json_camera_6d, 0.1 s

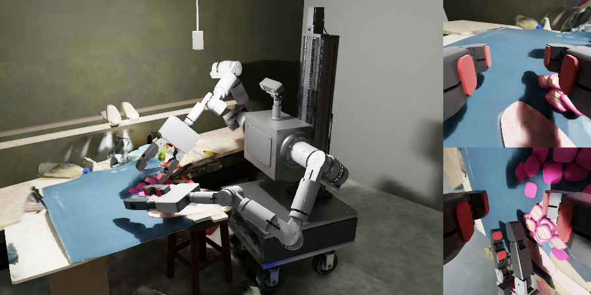R -336 124 1831, -59 80 -6, 65 51 56, 106. L -369 216 1705, -85 5 53, 49 -30 82, 106. Base. Camera 855, 0 -94 -34
{"right": {"position": [-0.336, 0.124, 1.831], "rotation": [-0.482, -0.296, 0.825, 0.647, 0.515, 0.563], "gripper": 0.106}, "left": {"position": [-0.369, 0.216, 1.705], "rotation": [-0.203, -0.952, -0.227, 0.494, -0.300, 0.816], "gripper": 0.106}, "base": [0.000, 0.000, 0.000]}

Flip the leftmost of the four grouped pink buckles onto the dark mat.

{"right": {"position": [-0.339, 0.124, 1.832], "rotation": [-0.478, -0.299, 0.826, 0.646, 0.517, 0.561], "gripper": 0.106}, "left": {"position": [-0.369, 0.216, 1.705], "rotation": [-0.202, -0.952, -0.228, 0.494, -0.300, 0.816], "gripper": 0.106}, "base": [0.000, 0.000, 0.000]}
